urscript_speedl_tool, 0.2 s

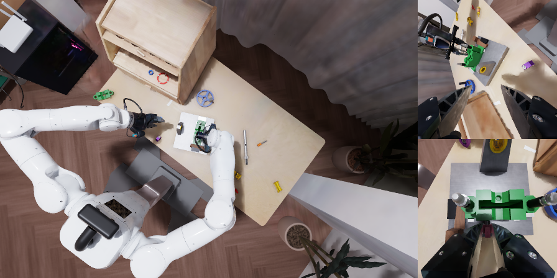R -18 1217 70, -29 95 7, 24 0 97, 16. L -254 1116 137, 63 78 0, -75 60 -28, 57. Camera 1280, 0 100 5, 100 0 0

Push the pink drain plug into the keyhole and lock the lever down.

speedl(in_tool([0.018, 0.001, 0.002, 0.00, 0.00, 0.00]), a=5) # right
rq_move(255) # right
speedl(in_tool([0.000, 0.000, 0.000, 0.00, 0.00, 0.00]), a=5) # left
rq_move(85) # left
